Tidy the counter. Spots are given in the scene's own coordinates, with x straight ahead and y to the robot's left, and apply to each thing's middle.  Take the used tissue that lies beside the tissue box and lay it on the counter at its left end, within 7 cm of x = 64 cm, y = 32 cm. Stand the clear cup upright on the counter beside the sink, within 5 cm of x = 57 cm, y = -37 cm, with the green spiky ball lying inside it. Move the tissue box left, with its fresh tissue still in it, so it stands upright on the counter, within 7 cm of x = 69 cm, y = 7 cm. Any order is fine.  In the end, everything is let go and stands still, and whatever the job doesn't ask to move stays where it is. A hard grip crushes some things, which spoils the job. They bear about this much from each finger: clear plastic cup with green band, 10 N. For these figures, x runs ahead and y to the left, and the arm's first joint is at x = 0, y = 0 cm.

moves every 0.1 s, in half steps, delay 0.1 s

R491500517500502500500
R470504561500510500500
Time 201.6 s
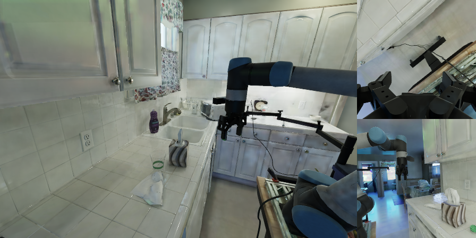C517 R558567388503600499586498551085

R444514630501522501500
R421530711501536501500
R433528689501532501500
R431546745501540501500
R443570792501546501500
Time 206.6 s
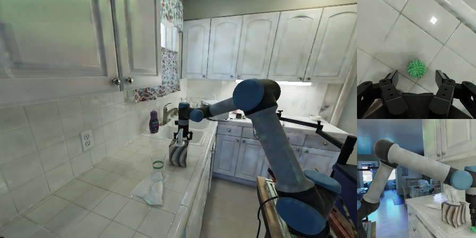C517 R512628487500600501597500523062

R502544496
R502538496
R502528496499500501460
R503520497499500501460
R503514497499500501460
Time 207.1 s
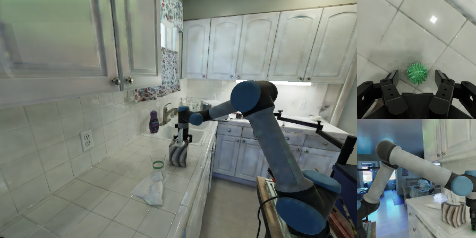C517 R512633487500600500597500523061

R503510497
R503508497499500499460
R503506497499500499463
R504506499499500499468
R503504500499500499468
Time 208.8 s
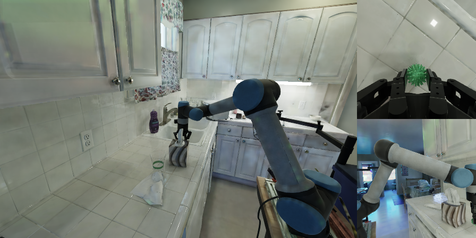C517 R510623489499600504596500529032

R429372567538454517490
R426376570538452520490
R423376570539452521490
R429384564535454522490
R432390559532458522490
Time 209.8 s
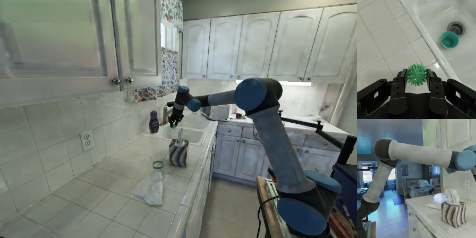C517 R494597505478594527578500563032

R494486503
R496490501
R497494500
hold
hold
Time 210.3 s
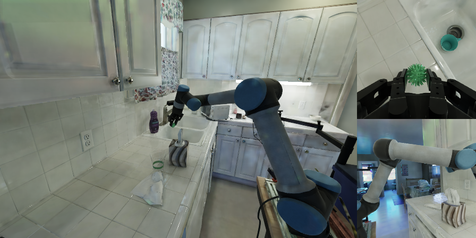C517 R493595505477593528577500563032

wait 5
R496502490499496499490
R484504460497484494490
R467506415495466486490
R451508363492444477490
R438508314490422469490
R435508273487406463490
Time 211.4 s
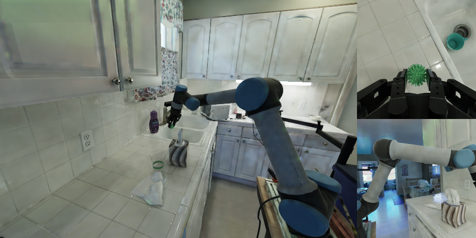C517 R490595497479595524569497572032

R442506245487394460490
R458504298490416469490
R468502291488412470490
R478500296487414471490
R487498296485412470490
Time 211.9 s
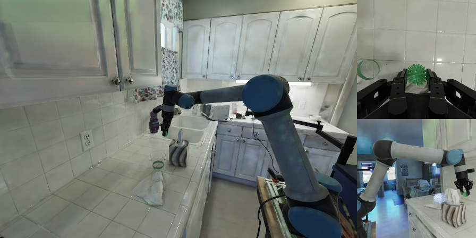C517 R481596464488599510527494596032

R495496313487420474490
R500496351489436480490
R503496401492456486490
R503496442495474491490
R504498469499486496490
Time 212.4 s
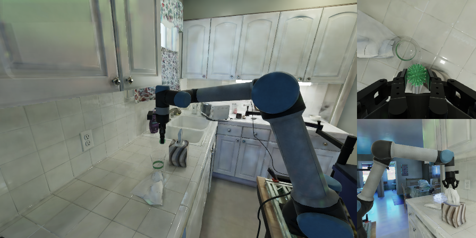C517 R480596439499600501490499599032

R503498486499494499490
R500496494
hold
hold
hold
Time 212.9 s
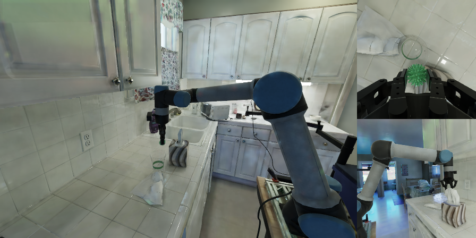C517 R480596436500600500486500599032

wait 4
R494508497
R489518491
R483526488
R479534484
R478540482
R477544481
R478546482
R479550484
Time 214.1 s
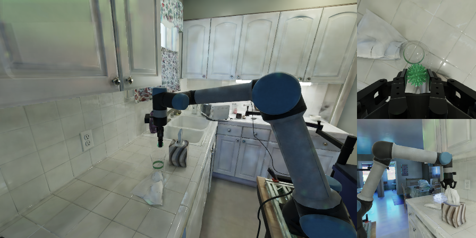C517 R477599434499600500486500599032

R482552487
R486554488
R492556491
R495558494
R497560497
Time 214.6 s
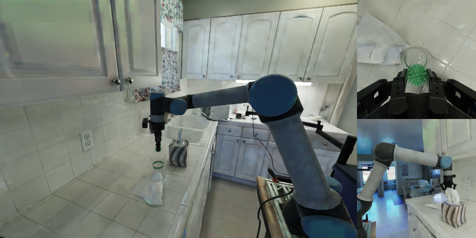C517 R475605432499600500486500599032

R499560499
R500558500
R501556499
R501548499
R501540499
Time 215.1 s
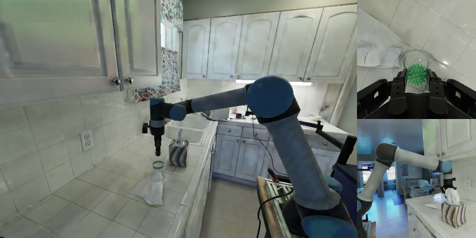C517 R474612432499600500486500599032

R501530499499500499514
R501524499499500499506
R501518499499500499506
R501516499500500497506
R500514500500500497506
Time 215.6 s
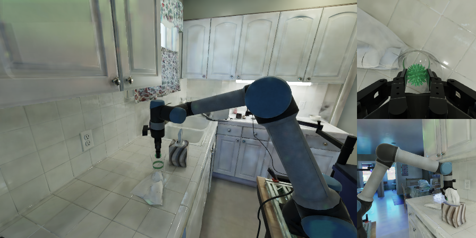C517 R474615432499600500486500599037

R500512500
R500512500
R500508500
hold
hold
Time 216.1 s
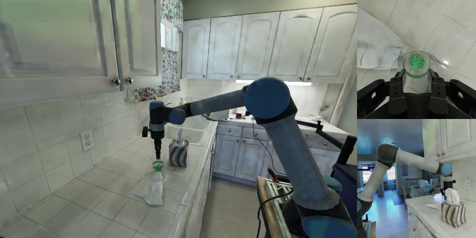C517 R474616431500600500485500599038

hold
R500496500
R500496500
R500496500
R500496500
R500472500
R500446500
R505414487496504501500
R508388473493510501500
R519384441486522502530
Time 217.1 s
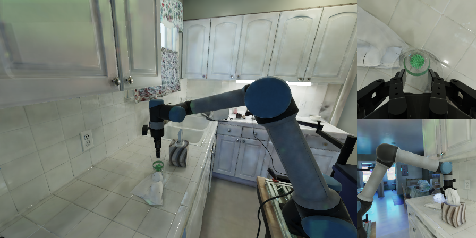C517 R475612431501600499486501599038

R528386413477532502530
R533400401474536505530
R534412396473538503530
R527438420479528504522
R519460444486518502506
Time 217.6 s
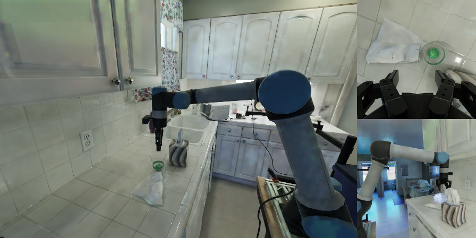C517 R478596420499599489501511599065

R512478466493510501500
R508488482496506501500
R505494490
R503496494
R502498496
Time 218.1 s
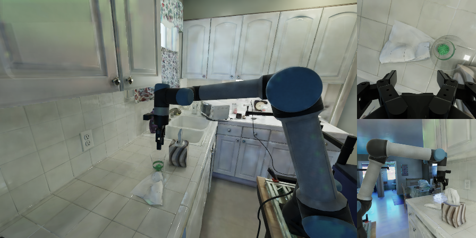C517 R480593415497599485507516599068

hold
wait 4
R500504500501504499500
R499510496501512499500
R497516491503522497500
R498522486503532497500
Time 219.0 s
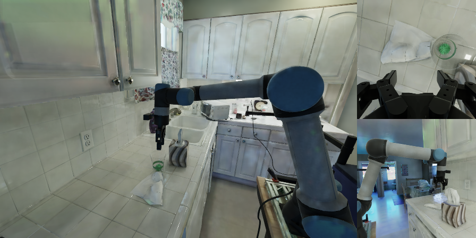C517 R480593414497599484509516598068

R496528481503540497500
R497532476504550496500
R495538472504556496500
R497542467506564497500
R498544463504570499500
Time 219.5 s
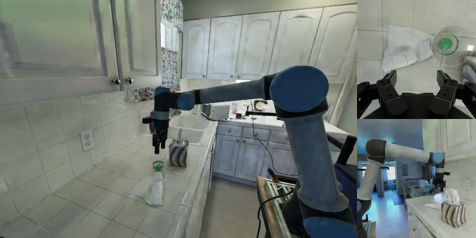C517 R480597411496599487531514594068

R500546462504574499500
R501548460504578499500
R504548458503580500500
R504550455503582500500
R507548455501582501500
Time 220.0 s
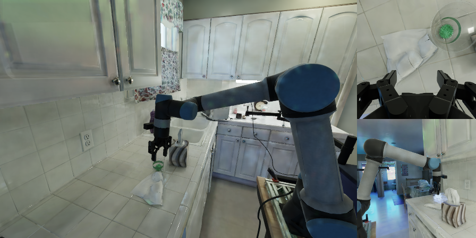C517 R480604405492599491564512576068

R507548455501582501500
R508546456500580503500
R510544458498576504500
R511540459498572504500
R511536462498568504500
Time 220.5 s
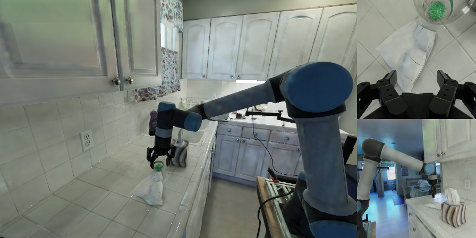C517 R481612398489599495590512543068

R511532465498562504500
R511528468498554504500
R509524472498546504500
R508520479498538504500
R505514485500528503500
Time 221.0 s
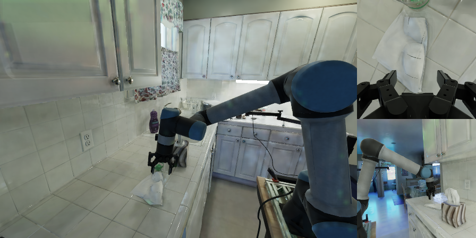C517 R483616393486599498598514513068

R505508490499518501500
R503504494500510500500
hold
hold
hold
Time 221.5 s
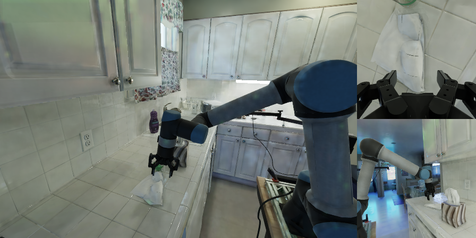C517 R483618392485599499599515503068

hold
hold
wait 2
R496512498500500506500
R492522497500500508500
R490534495500500511500
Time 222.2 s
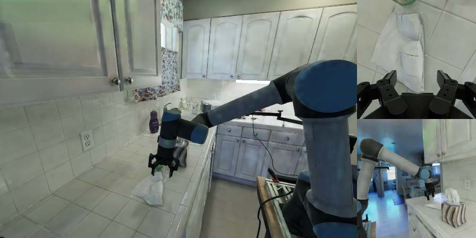C517 R483618392484599500599516503068

R489542494500502511500
R490536495498502510500
R492538497500502508500
R493538496498502507500
R494536497498500507500
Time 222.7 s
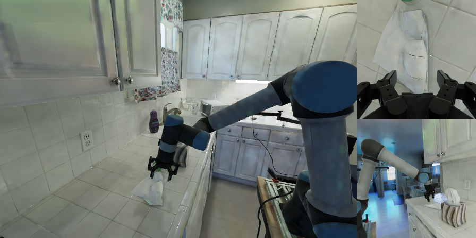C517 R482622391479598500598521503068

R494538497497500506500
R494536497
R496536498498500504500
R497532500
R499530501
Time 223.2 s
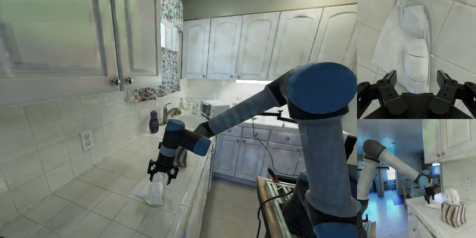C517 R481626390475597500597525502068

R500528500
R500528500
R500526500
R500526500
R500522500
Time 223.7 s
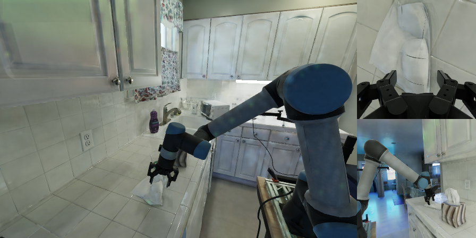C517 R480630390474597500597526502068

R500522500
R500520500
R500520500
R500520500
R500518500
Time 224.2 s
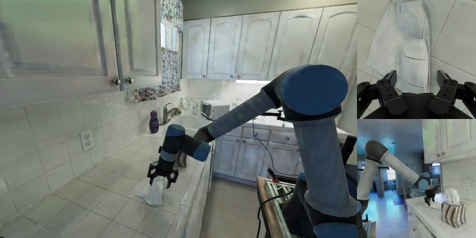C517 R480632390474597500597526502068

R503518500
R503516500
R503516500
R500516500
R500516500
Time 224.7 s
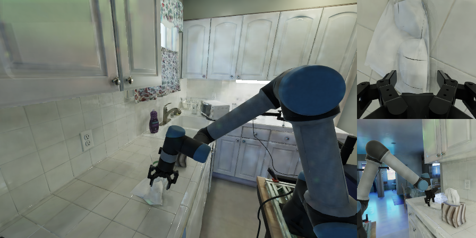C517 R480633390474597500597526502068

R500516500
R500516500
R500516500
R500516500
R503514500499500501460
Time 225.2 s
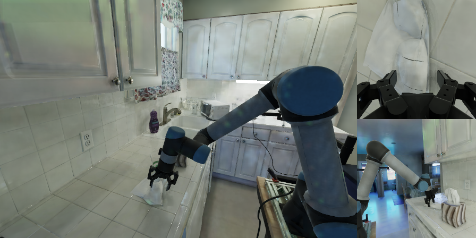C517 R480634390474597500597526502068

R503514500499500501460
R503512500497500500460
R501510501
R501508501499502499460
R501508501499502499460
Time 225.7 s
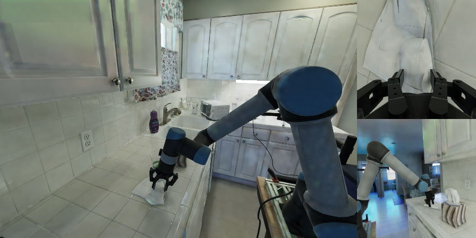C517 R480635390473596500596527502037

R504504502499502499469
R506506500500502497472
R506502500500500497476
R510502499499500496487
R510504499499500496491
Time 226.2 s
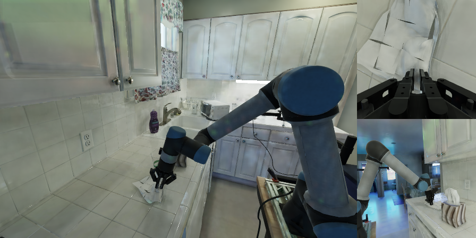C517 R480633390473596500596527502009

R509504497499500496491
R507504499500500497491
R506504500
R504504499
R504504499
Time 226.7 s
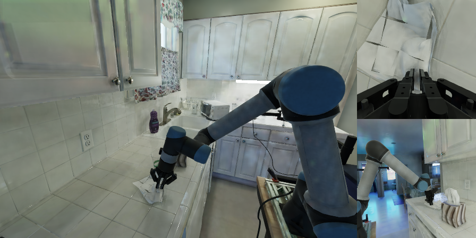C517 R480633390474596500596526502009

R504504499
R504504499
R504504499
R504504499
R504504499
R504504499
R504504499
R504504499
R504504499
R500480489
R496456479
R487424454
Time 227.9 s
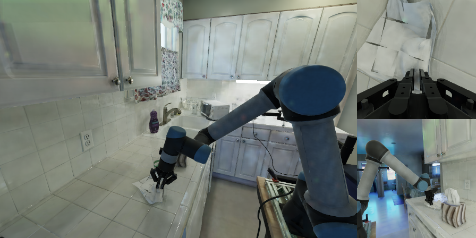C517 R481633390474597500596526502009

R477398434
R471392426
R470392421
R476418440
R483444458
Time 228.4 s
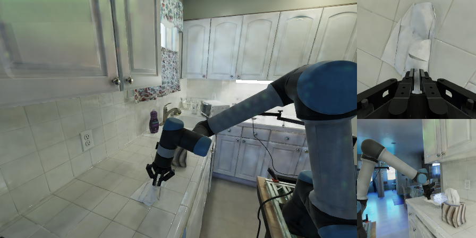C517 R478620381475597500597525502009

R489466477
R493480490
R496486496
R496490498
R497492500
